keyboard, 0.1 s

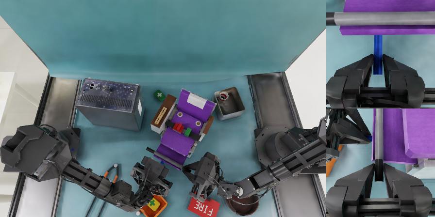R 84 746 96, -67 65 36, 47 0 88, 12. L -17 813 116, 35 71 61, 87 0 -50, 14. Camera 860, 0 91 42, 100 0 0

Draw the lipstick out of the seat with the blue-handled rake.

R> x5 L> a5 r4 s9 k1 j1 x14
